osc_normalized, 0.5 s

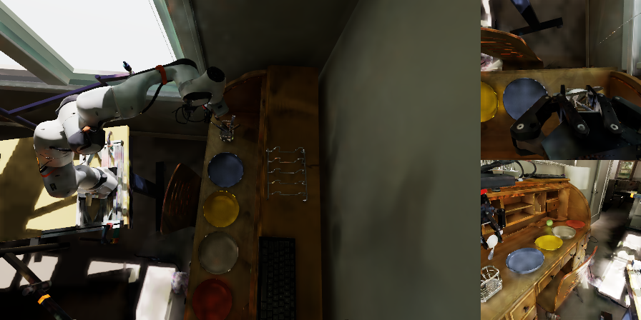R 638 206 271, -24 -1 -97, 26 96 -7, 38. Camera 739 -320 1270, 3 28 -96, 99 -13 0

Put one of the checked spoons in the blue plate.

[0.083, -0.339, -0.278, -0.341, -0.354, -0.257, 1.00]
